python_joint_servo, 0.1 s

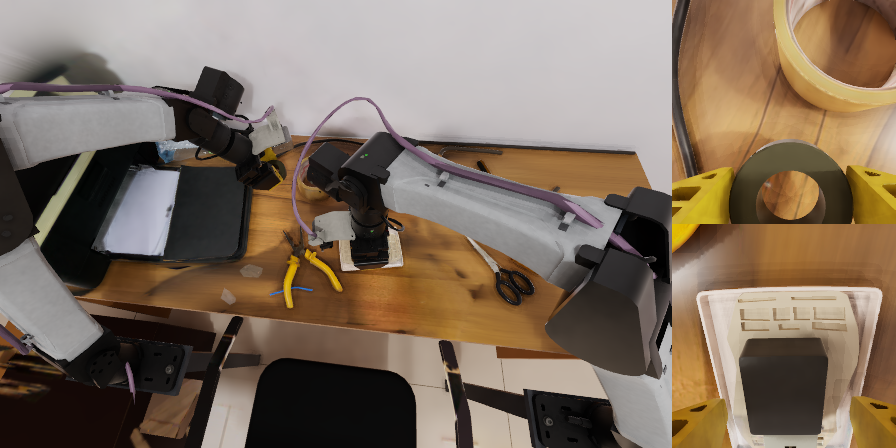R joints 56 138 121 -74 0 -45, 259 -15 38, 0 -1 -100, 98 19 -1, 62. L joints -17 117 81 -32 22 44, 417 203 46, 21 -46 -86, -91 -40 -1, 57. Camera 54 -3 552, 42 9 -90, 11 -99 -5
right.servo_j([0.982, 2.408, 2.108, -1.284, 0.008, -0.778])
right.gripper.move(0.062)
left.servo_j([-0.304, 2.039, 1.413, -0.565, 0.385, 0.776])
left.gripper.move(0.057)

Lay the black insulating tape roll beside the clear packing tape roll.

right.servo_j([0.985, 2.409, 2.061, -1.238, 0.007, -0.776])
left.servo_j([-0.303, 2.087, 1.401, -0.535, 0.377, 0.770])
left.gripper.move(0.040)
